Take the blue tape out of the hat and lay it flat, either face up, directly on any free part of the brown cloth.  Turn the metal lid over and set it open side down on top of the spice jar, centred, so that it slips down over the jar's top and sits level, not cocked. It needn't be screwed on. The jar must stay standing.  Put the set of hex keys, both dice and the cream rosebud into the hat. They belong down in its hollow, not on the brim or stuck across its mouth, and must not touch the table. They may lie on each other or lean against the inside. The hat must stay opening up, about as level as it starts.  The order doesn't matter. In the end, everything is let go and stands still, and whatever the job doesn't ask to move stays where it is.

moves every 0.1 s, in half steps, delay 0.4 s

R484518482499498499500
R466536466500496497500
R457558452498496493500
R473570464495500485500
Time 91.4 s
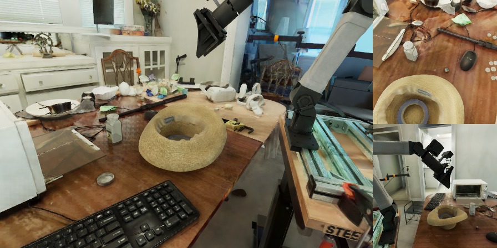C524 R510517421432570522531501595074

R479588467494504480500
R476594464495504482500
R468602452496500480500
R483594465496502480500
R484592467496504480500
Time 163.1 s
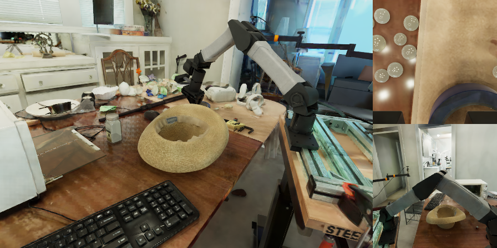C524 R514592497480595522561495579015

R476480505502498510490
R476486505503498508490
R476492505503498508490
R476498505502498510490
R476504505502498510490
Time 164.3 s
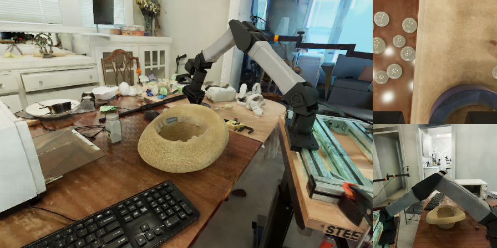C524 R514592498476595520562498579015

R479504499503496506490
R479504499502496504490
R479504499502496504490
R477504501503496506490
R477504501503496506490
R479504499503496506490
R479504499503496506490
R479504499502496504540
R479504499502496504540
R479502499503496506537
R476482505505496507515
R500500500500500500500
R500500500
hold
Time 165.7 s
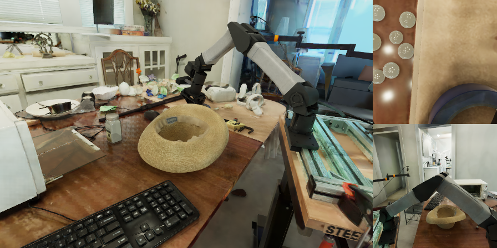C524 R515595497478595519562499578049

R496498499
R492470503499502499500
R488442508497506497500
R485410519499512499500
R475378539509516505500
R479364546514520508500
R489366542516524509500
R509376535519528509500
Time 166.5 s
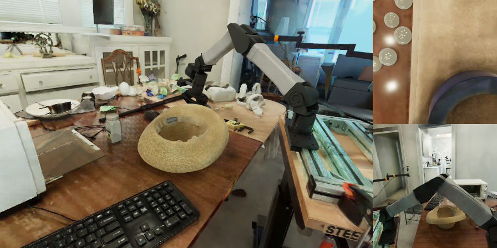C524 R518595494483598512563502577057

R521372536523530510500
R544372535526536513505
R558382532527542514505
R573406530526546513508
R579426529523550510500
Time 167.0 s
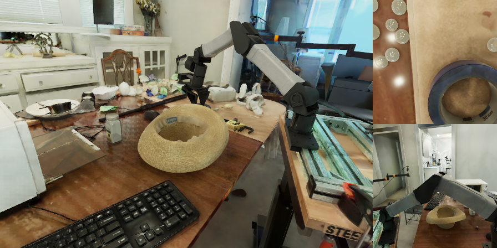C524 R519585493487599509572503570057

R554434528520536508500
R550440535522536509505
R552444547526538510500
R544440546523534510500
R558436556524536509500
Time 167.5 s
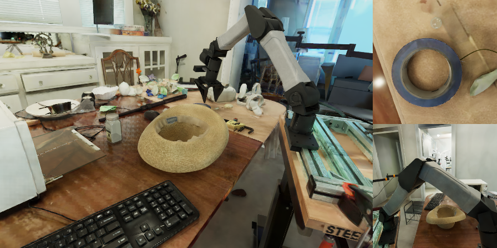C524 R534579495487597519587502549067

R559434563527538509500
R553430560527534506500
R558424564527534503500
R558418564527532503500
R552416564527530503500
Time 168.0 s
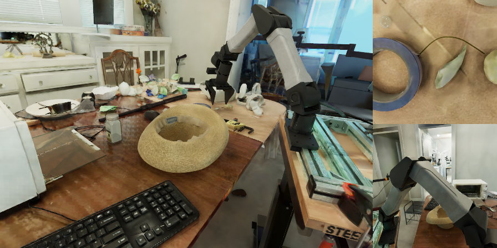C524 R546582498491596525596502529072

R545422563527526500500
R532430562527522500500
R521432560526516502500
R512442558523512502500
R505448556523508502500
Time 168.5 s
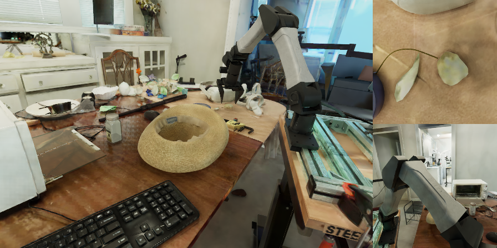C524 R558582505497595531600500509072

R500452557523506502500
R498458552520506502500
R499464551516506501500
R499468551516506501500
R501468552517504502500
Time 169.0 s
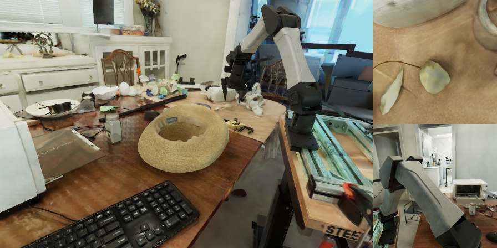C524 R562581508500594534600499502072

R501460550518504501500
R499454548518504501500
R498452547517504502500
R496450545517504502500
R496450545517504502500
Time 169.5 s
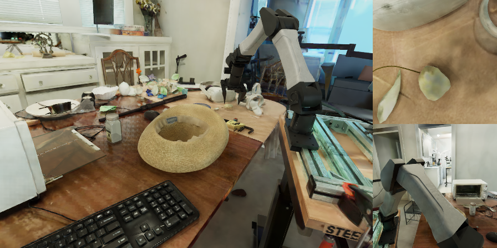C524 R562584510500594535600499501072

R496450545517502502500
R499458537516502501500
R501470523510502501500
R500476511
R500478508
R497480506
